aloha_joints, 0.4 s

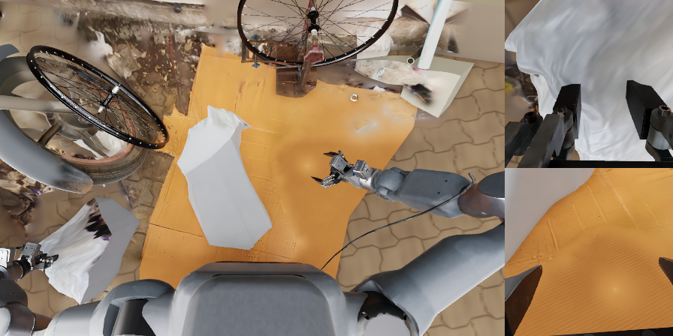R joints -142 -36 45 98 71 24 -7, 413 -219 232, 37 62 -70, 87 -49 3, 101. L joints 92 -25 -34 -27 -31 0 58, 68 815 124, 22 -2 -98, -11 -99 0, 34. Camera 153 0 1319, 22 2 -97, 1 -100 -2
[1.611, -0.431, -0.599, -0.465, -0.541, 0.005, 1.005, 0.34, -2.479, -0.622, 0.790, 1.708, 1.243, 0.427, -0.127, 1.00]

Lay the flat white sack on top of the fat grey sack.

[2.251, -0.375, -1.037, -0.827, -0.711, 0.076, 0.944, 0.00, -2.479, -0.622, 0.790, 1.708, 1.243, 0.427, -0.127, 1.00]
